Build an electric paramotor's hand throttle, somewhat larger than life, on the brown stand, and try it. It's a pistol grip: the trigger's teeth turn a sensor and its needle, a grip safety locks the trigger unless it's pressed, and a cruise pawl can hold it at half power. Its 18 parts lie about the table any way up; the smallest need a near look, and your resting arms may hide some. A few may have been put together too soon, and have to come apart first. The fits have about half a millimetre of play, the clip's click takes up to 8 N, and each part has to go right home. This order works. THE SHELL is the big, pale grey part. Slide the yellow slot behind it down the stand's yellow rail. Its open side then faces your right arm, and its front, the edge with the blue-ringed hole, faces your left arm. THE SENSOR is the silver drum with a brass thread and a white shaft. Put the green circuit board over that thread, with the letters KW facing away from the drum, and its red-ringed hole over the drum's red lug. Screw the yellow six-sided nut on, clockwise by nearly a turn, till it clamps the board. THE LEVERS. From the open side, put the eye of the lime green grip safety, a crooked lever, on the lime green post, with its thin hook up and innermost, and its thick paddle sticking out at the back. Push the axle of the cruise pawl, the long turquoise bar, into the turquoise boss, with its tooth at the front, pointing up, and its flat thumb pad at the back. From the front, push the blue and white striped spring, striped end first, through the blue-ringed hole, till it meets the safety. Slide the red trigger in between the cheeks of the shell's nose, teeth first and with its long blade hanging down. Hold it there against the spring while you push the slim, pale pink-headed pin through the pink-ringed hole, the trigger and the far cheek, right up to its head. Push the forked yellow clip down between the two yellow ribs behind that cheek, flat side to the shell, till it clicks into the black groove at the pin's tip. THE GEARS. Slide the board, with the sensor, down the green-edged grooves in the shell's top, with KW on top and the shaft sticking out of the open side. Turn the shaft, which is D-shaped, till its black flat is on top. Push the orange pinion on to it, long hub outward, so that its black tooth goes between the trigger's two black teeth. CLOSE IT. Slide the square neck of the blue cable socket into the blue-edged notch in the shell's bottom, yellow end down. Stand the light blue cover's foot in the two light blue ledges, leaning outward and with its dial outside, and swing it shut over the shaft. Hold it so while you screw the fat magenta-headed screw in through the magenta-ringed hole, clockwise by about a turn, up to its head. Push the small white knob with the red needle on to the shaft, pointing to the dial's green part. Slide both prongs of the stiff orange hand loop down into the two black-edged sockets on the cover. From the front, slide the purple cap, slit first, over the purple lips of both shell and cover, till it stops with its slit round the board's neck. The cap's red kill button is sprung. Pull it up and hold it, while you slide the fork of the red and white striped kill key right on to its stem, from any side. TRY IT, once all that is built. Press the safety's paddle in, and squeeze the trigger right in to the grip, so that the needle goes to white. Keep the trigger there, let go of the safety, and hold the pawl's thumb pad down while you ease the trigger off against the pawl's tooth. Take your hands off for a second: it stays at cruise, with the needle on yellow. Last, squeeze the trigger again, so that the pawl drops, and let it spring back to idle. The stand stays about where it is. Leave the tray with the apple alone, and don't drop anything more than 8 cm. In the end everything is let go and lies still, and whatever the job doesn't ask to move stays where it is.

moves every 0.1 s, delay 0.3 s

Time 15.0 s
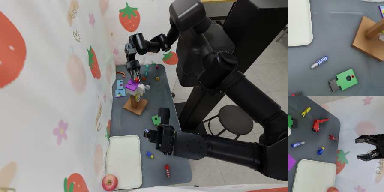C556 R491666392526550417405499469022e542662485 L513678310476590538597526499059e608607279

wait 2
R502500499
R503500499
R505500498
R506500497
R507500496
R508500496
R507500497
R508500497
